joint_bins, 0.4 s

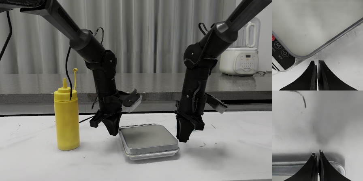R joints 28 96 -51 7 42 109, 258 -131 40, 6 15 -99, -99 -10 -8, 0. L joints -34 110 -70 -1 42 86, 324 66 35, 17 -12 -98, -85 49 -20, 0. Camera -285 19 291, 98 -4 -21, -4 -100 0

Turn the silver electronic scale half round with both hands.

127 121 121 126 142 129 0 130 117 132 127 128 131 0
